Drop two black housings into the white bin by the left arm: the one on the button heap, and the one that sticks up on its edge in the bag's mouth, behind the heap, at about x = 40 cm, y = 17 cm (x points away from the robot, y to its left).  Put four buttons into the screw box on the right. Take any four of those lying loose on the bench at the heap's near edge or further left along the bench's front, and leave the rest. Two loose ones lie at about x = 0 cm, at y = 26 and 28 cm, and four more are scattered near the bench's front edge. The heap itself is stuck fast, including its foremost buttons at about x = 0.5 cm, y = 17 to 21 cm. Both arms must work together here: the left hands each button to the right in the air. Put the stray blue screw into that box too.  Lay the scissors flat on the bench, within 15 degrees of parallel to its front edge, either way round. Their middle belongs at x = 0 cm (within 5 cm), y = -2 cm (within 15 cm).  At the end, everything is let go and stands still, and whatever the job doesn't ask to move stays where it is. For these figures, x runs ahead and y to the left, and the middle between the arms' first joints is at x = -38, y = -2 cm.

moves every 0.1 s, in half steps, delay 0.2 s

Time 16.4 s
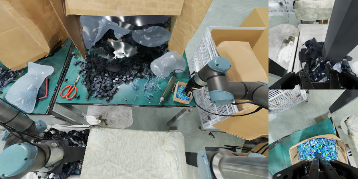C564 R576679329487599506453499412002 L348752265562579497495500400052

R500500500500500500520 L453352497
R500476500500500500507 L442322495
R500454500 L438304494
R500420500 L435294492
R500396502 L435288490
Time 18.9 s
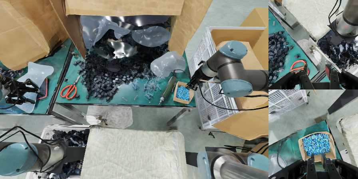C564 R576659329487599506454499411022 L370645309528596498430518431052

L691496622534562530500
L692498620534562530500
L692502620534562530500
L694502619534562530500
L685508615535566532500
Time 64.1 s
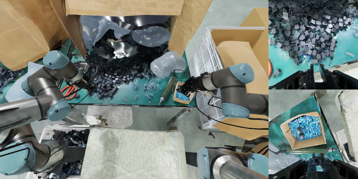C564 R563659325460589524448500414016 L431666327513599505597488480020

R542512504495500493490 L443538501491454516500
R523506502 L467522500496474509500
R512504500 L484512499497488505500
R506502499 L492506500498494502500
R504502499 L496504499
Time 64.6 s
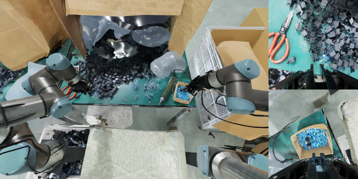C564 R572662326465591521448500414016 L419674327501600500599499513020

hold
hold
hold
hold
hold
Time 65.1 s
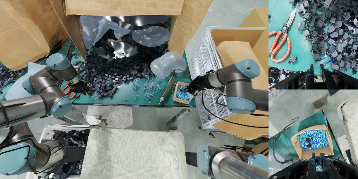C564 R572662326466592520448499414016 L418675327500600500599500516020

R498514500497498493490 L500524500500504500500
R498530500493496483490 L500548500
R496546501487494474490 L500568500500506500500
R496558501481492467490 L500580500500506500500
R496562501481490463490 L500566500
R496564503481490463490 L500550500
R496548503486492470490 L500530500
R496532503490496480490 L500516500
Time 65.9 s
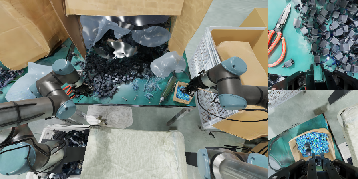C564 R572669326477597512451500413016 L418684327500600499599500513020

R498518502494498489490 L500508500
R498508500497500494490 L500504500
hold
hold
hold
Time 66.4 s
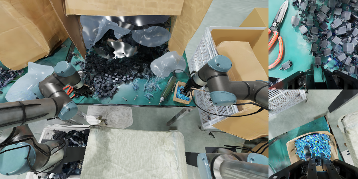C564 R572674326487599507453500412016 L418687327500600499599500513020

R500500500500500500514 L500500500500500500480
R500500500500500500513 L500500500500500500480
R500500500500500500513 L500500500500500500480
R500500500500500500513
R500480500500500500508 L502474500500500500495
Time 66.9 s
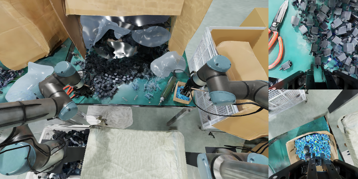C564 R572674326488599506453500412019 L418687327500600500599500513013

R500462500 L504450499500500500495
R496434499 L512422500505522493495
R492412500 L522402500509544486495
R472404493505500507500 L549384499514568479495
R455400486509500513500 L575372496517586472495
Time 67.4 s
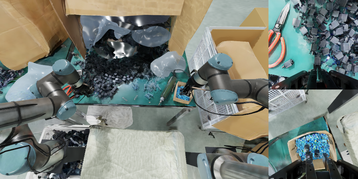C564 R572670326488599506453500412029 L418682327501600500599499511005

R424410478514502522500 L595388496521596470495
R401420470518504529500 L607406494522600467495
R383430466521504533500 L613430492522604465495
R372438460521504537500 L619446491524606465495
R366442459521504537500 L631458491523608463495
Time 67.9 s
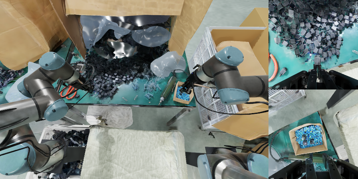C564 R564657324480597511452501412029 L429666327516599505594487468005

R363442457522504539500 L640464489523610463495
R363444457522504539500 L650468487523610463495
R363444457522504539500 L656470486524610465495
R361446458524504540500 L660472485524610465495
R360446460525504544500 L660474487524610465495
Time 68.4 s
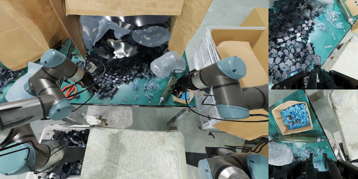C564 R544648319463590523450501413030 L448660325536593501558479421005

R357458467525504544500 L662474487523610463495
R357468475525504544500 L662474485523610463495
R359488489522504541500 L662474485523610463495
R362504500519504537500 L662474485523610463495
R379516507516504531500 L648476486520602466495
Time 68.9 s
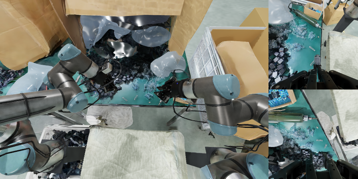C564 R525641314447578534448501415030 L470656323548587488508483402005

R396524512516504528500 L634478486519592470495
R429522510510502518500 L596484490512566477495
R456516506507502513500 L562490494509544486495
R476510503503500507500 L534494495504524491495
R488504502 L518496499503512495495
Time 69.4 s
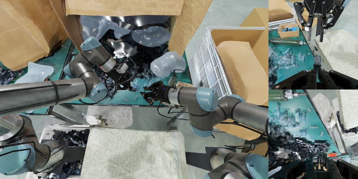C564 R507642315436564542446500416030 L492653321552580470455496411005

R494502501 L510498498
L506498499
hold
hold
hold
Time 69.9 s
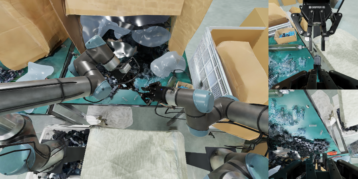C564 R504644316434562543446500416030 L496652321552579467445500416005

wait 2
R489510508
R479522516
R472528522
R468532523
R473526519
R480520514
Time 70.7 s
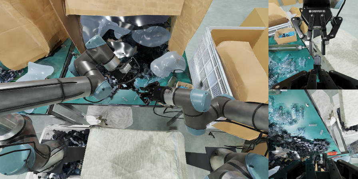C564 R501645317434561543446500416030 L496652321552579467446500416005

R487514509
R493508505
R496504503
hold
hold
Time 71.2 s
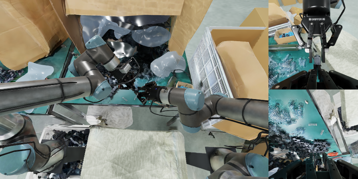C564 R499648319434561543446500416030 L496652321552579467446500416005

R500500502500500498470
R500500502500500498470
R500500500500500498470
hold
R500498500500500500483
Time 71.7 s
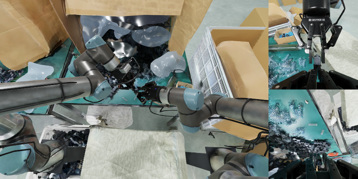C564 R498649319434562543446500416023 L496652321552579467446500416005

R500498500500500500483
R500500500500500502483
hold
L500500500500500500532
L500500500500500500532
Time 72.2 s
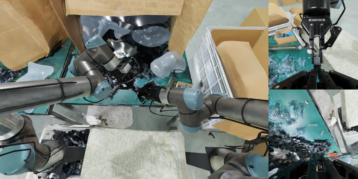C564 R498649319434562542446500416016 L496652321552579467446500416005

R513490493 L480482510498500502532
R528478484 L461462518498500502532
R553478481497500496490 L419464524507514505518
R574480482497500494490 L383472527513528506500
R600496491493500487490 L342494525524544508500
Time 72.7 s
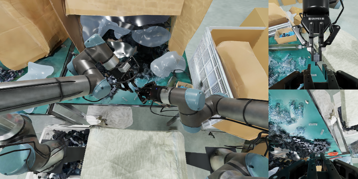C564 R500647319433561543446500416016 L494650322551579466445500416036

R620510499488500482490 L311512524531556510500
R638524506486500478490 L290524522535564512500
R647532510485498476490 L278534521535570514500
R653538513485498474490 L272536520535572514500
R654540515483498475490 L267538519538572515500
